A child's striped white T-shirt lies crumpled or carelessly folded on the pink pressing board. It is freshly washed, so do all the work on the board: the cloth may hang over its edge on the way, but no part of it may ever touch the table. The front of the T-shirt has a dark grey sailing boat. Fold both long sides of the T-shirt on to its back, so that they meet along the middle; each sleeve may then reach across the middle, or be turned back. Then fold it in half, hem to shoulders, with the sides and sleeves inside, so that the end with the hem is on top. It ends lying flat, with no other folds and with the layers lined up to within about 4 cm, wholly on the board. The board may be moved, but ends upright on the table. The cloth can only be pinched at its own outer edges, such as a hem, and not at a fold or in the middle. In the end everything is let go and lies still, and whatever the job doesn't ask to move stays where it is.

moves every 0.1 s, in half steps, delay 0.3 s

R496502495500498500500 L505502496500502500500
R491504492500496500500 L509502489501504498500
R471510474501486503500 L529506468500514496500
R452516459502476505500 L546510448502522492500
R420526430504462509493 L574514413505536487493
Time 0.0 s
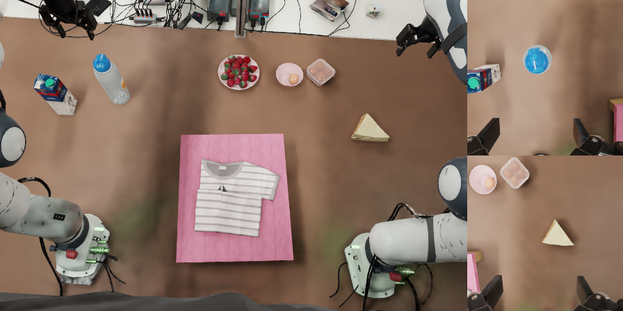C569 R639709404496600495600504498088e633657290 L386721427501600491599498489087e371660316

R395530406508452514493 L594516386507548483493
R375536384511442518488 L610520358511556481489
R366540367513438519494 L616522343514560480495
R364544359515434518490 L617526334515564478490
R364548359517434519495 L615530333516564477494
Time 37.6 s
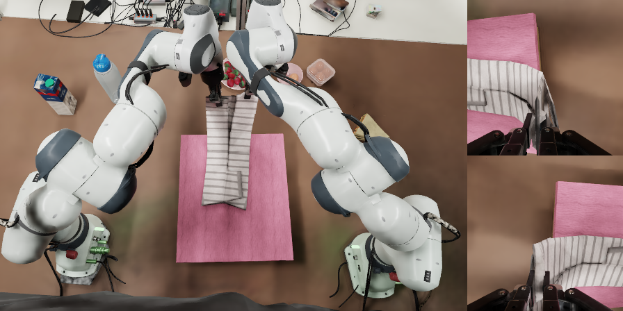C569 R518755399489597480507481402012e576686305 L495762394513597478505521598013e426681306

R497500498 L501496498
L499492497
L497494496
R502498497 L498496495
R502498497 L499498493
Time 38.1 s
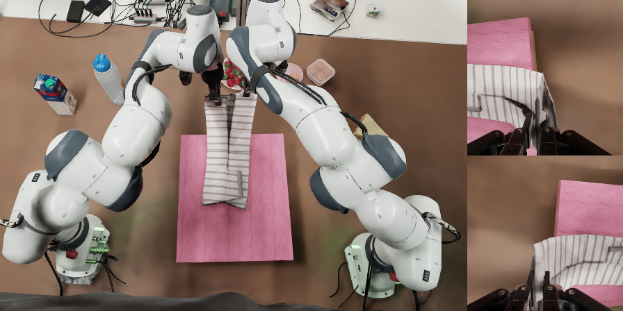C569 R517755401489597480509481402012e576688307 L494764396511597479505521598013e428684307

R502498497 L499500493
R502498497 L499500493
R502498497 L498500495
L497500496
L497500496
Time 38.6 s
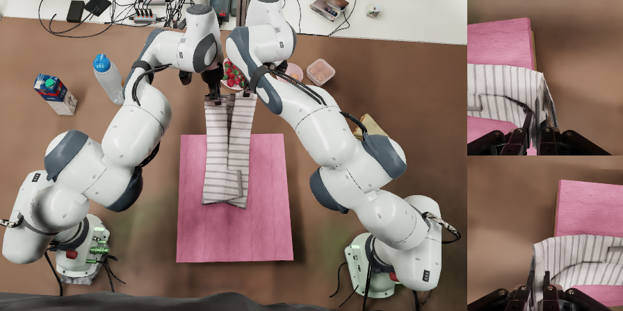C569 R517755401489597480509481402012e576688307 L494764396511597479505521598013e428684307

hold
hold
L502496497
L501496498
hold
hold
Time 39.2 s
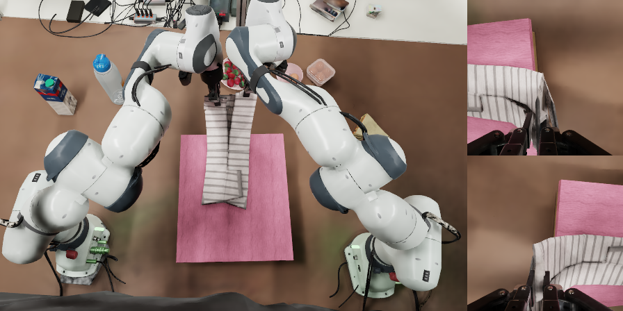C569 R517755401489597480509481402012e576688307 L494764395511597478505521598013e428684306

hold
hold
hold
hold
hold
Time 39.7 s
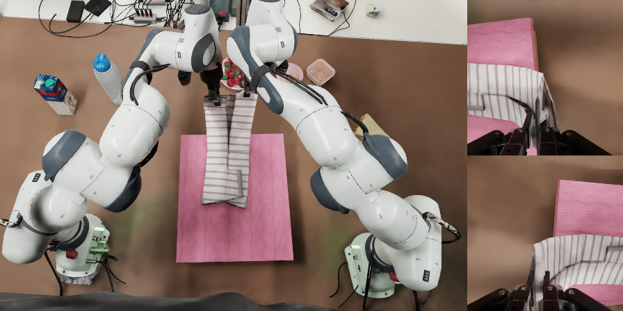C569 R517754400488597480508481402012e576687306 L494763395511597478505522597013e428683306

R500500504
R500500504
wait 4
R500498488 L500498491504502500490
R499494477504500500490 L498496483
R494482433513502501490 L493484448513506501490
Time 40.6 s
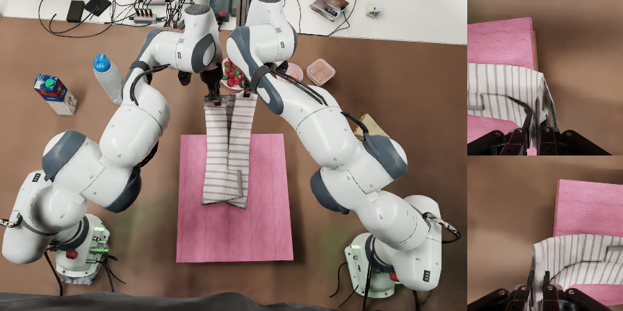C569 R517754400488597480508481402012e576687305 L494763395512597478505521598013e428683306

R493472390522502498490 L484470418521508500490
R492466346526502499490 L477460379528510500490
R497476356518502501490 L476468397519510499490
R499486350514502503490e574422356 L470474382519508499490
R510500389508502502490e563448400 L472490424511504501490
